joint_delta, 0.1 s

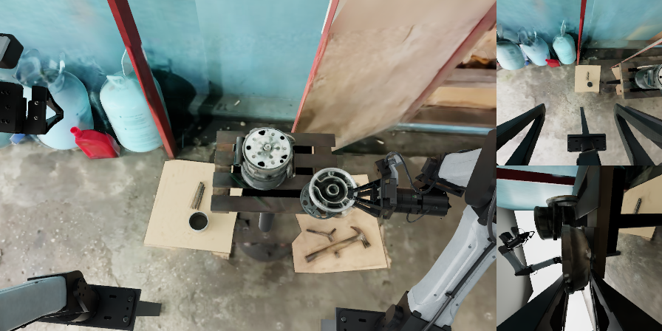R joints -20 134 64 -72 -70 -53, 281 -242 22, 7 98 -20, -2 -20 -98, 30. L joints 13 76 97 -83 7 12, 273 351 310, 48 -1 -88, -2 -100 0, 98. Camera 7 -26 760, 41 4 -91, 9 -100 0

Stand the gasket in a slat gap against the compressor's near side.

R503480497488466509470
